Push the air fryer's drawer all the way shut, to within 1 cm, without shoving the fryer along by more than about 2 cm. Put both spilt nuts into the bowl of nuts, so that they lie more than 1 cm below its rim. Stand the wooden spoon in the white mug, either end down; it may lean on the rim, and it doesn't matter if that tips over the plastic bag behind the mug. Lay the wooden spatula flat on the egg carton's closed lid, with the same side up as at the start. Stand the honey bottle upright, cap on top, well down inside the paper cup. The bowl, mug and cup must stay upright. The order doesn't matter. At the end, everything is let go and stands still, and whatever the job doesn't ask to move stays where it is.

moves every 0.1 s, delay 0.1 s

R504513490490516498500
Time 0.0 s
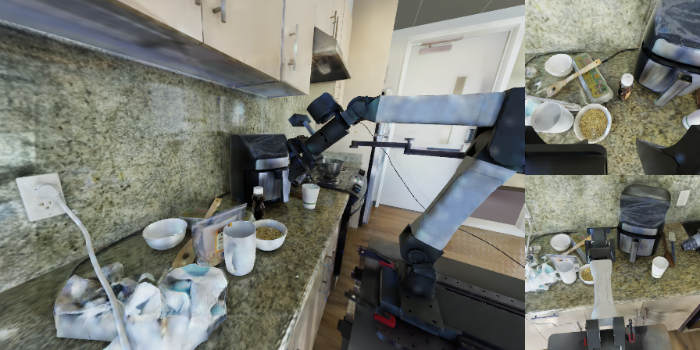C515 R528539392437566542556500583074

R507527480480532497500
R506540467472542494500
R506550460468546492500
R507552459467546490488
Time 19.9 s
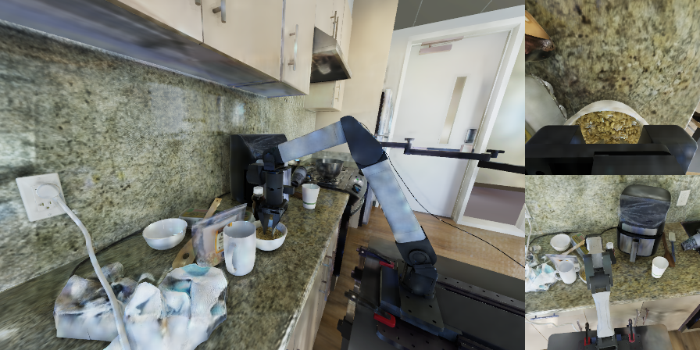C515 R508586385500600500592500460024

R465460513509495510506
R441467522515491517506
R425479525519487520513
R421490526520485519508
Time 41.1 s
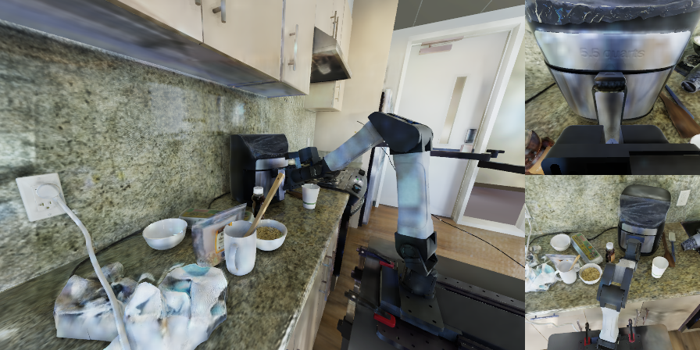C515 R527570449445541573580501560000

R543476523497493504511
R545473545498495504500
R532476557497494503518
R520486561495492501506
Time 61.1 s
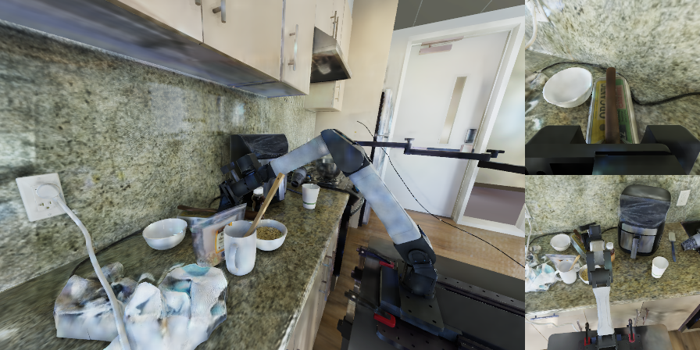C515 R462579409414550504509509599031

R501500503
R501500502
hold
R507488500499501497500
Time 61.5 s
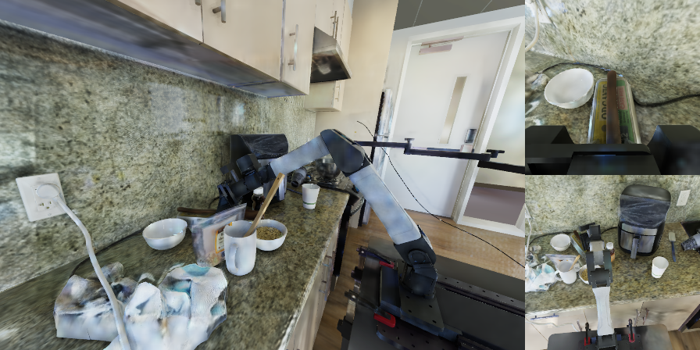C515 R461579408413550504509508599039

R513475498498501495500
R530457502499506494500
R546439507500511492500
R565428514502517493512
R572417522504521496512
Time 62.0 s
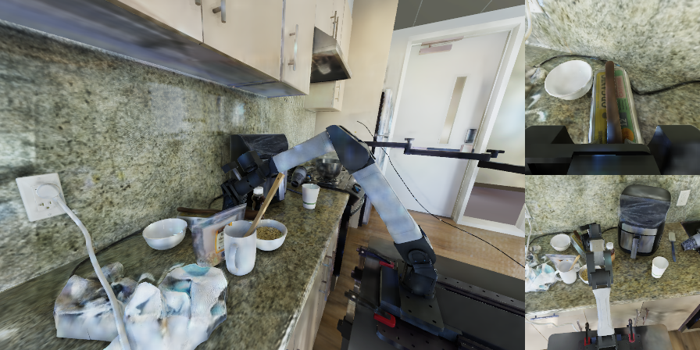C515 R469577408420559507516510598042

R574417524505522499514
R571424522505521500505
R562436518505519501508
R555445516504517501500
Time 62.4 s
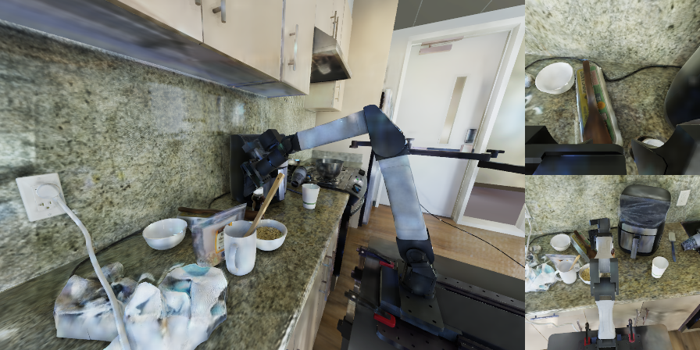C515 R491560415427564524537506593060

R545456517504515502500
R539462519504514502500
R523475517505511503500
R507483514505507504500
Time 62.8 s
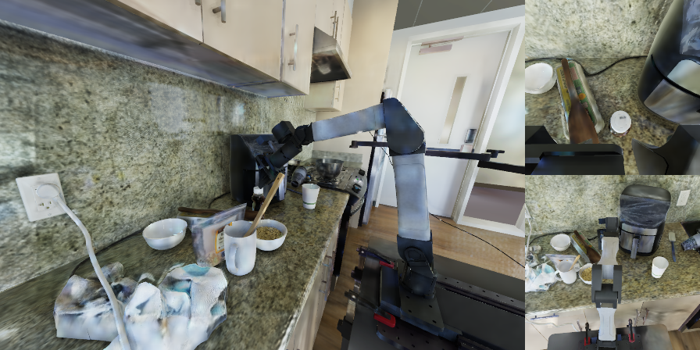C515 R504556421435567536551504586061

R499481508505503505500
R495474507506501507500
R493472506506501508500
R493472506506500508500
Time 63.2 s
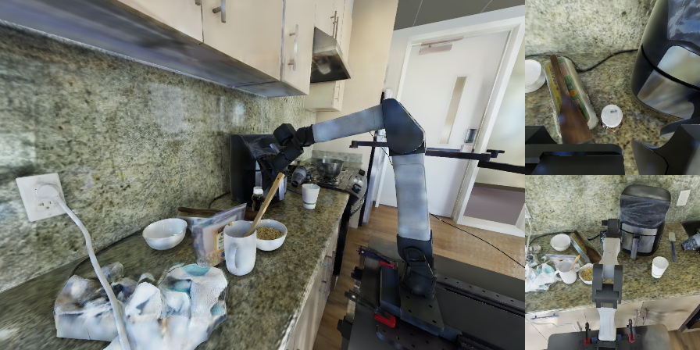C515 R507558423438569538554503584061

R493472506506500508500
R493472505506500508500
R494473505506500507500
R496475504505500506500
R497478502504500505500
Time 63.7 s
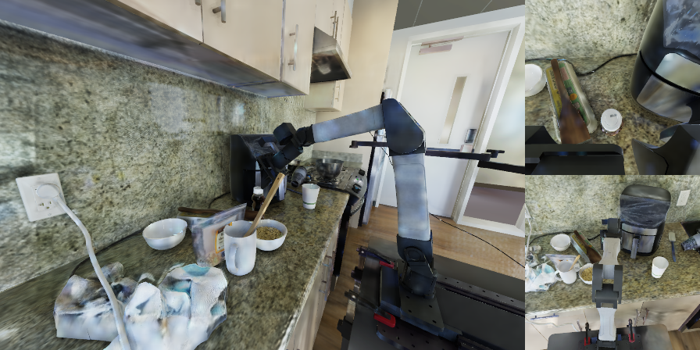C515 R506557424437567539555503584061

R498480501503500504500
R498485501502500503500
R499491501
hold
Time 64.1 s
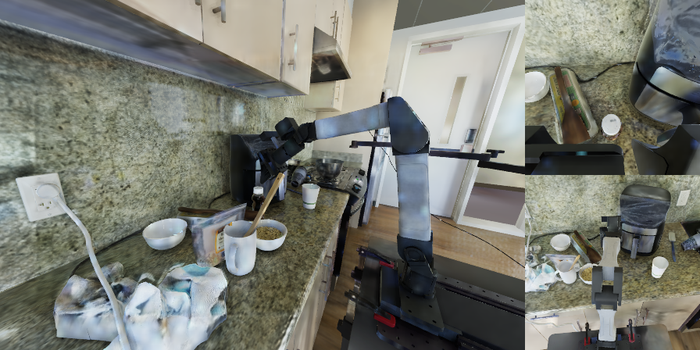C515 R505552424434563541555502584061

R501504499
R501505499
R501505499
R501505499
R501505499
R501504499
R501504499
R501504499
R501504499
R501504499
R500503499
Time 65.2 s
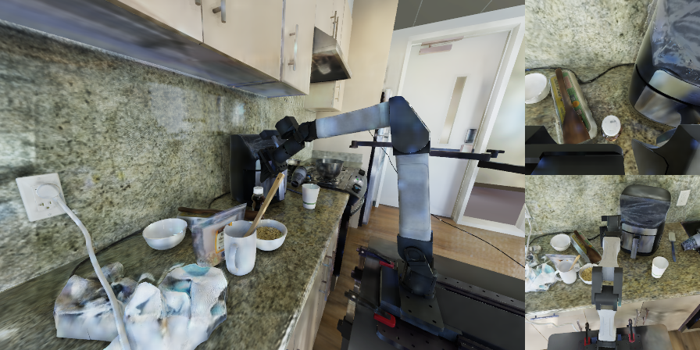C515 R505551424434562542555502584061

R500503500
R497507501500500500500
R493511503501499500500
R489517504
R486522506
R485525507
R485526508
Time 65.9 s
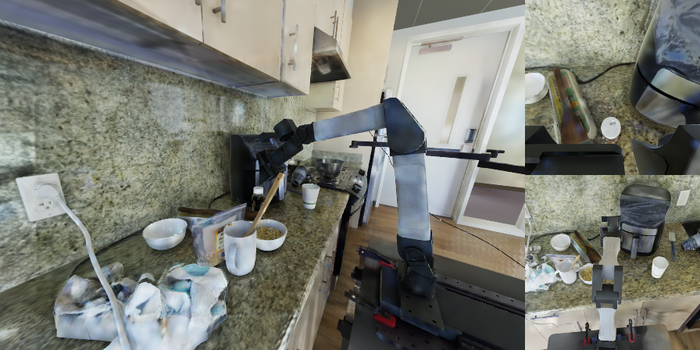C515 R503554426434563541554502584061

R485526508
R484526508
R484525507
R483523507
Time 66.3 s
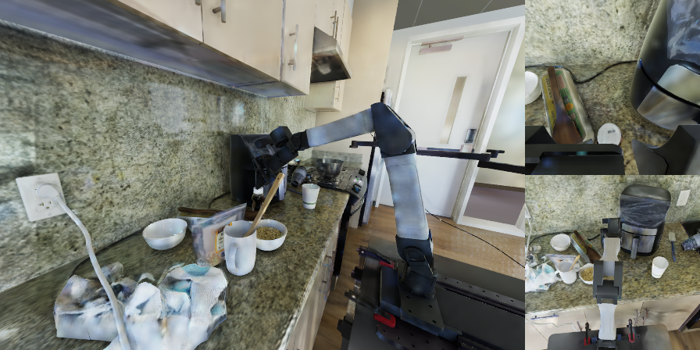C515 R500560428434563541554502584061

R487516505
R490509503
R493502503503500501500
R493499503503500501500
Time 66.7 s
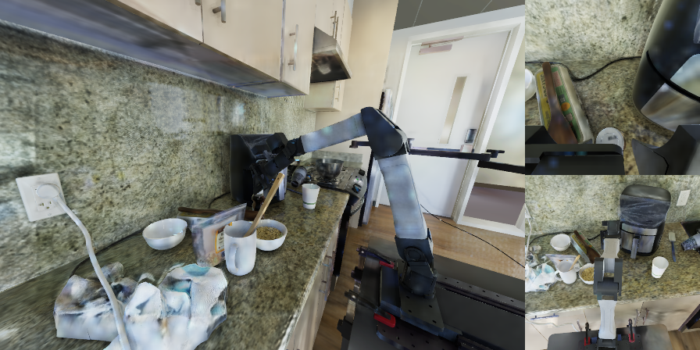C515 R498565429435564540554503584061

R494500502503500501500
R494500502503500501500
R495501502
R497502502
